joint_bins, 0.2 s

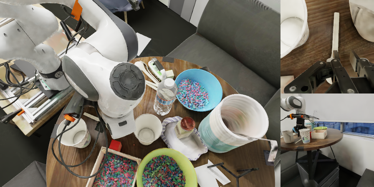R joints -4 -5 6 -126 -5 103 -17, 426 -11 43, -32 -9 -94, -36 93 3, 26. Camera 660 -93 651, -30 34 -89, 74 67 1

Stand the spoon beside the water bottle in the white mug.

128 129 128 130 128 126 129 75
